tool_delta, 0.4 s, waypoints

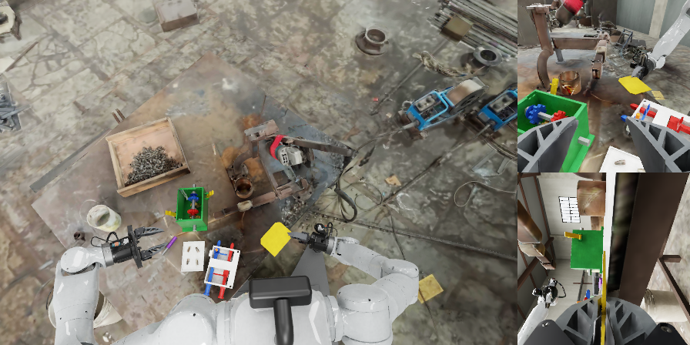R 129 1210 246, -96 1 28, 1 100 0, 3. L -348 992 193, 84 38 38, 41 0 -91, 44. Camera 1213, -1 91 41, 100 1 0

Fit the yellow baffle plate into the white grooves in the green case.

R500501499500502501497 L500500500500500500501
